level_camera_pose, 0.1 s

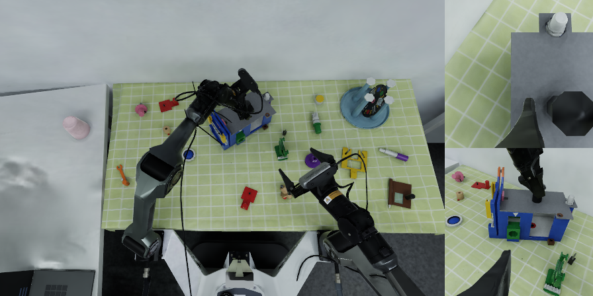R 172 763 219, -46 40 80, 85 -8 53, 100. L 32 845 453, 43 86 27, 54 0 -84, 60. Camera 999, -5 94 33, 100 6 0
R543691305454540580585492553100 L508711363543586527554500416060

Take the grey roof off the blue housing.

L508711363543586527554500416056
